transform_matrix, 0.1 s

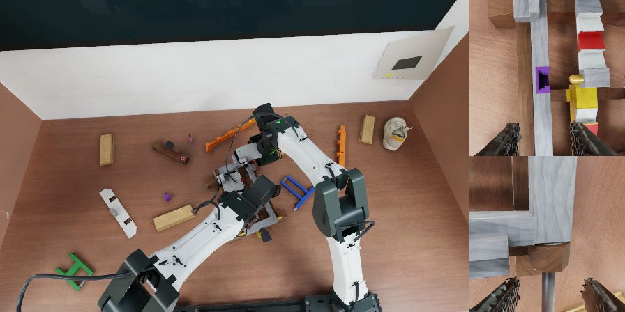R 477 -60 88, 20 21 -96, 91 32 26, 42. L 306 28 123, 47 9 -88, 29 -96 6, 36. Camera 57 43 865, 48 -3 -88, -7 -100 -1
right matrix: -0.363 0.910 0.200 0.477 0.922 0.321 0.214 -0.060 0.131 0.262 -0.956 0.088; gripper: 0.042
left matrix: 0.834 0.289 0.471 0.306 0.283 -0.955 0.086 0.028 0.475 0.061 -0.878 0.123; gripper: 0.036

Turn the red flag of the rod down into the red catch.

right matrix: -0.354 0.915 0.192 0.476 0.926 0.315 0.207 -0.065 0.129 0.251 -0.959 0.086
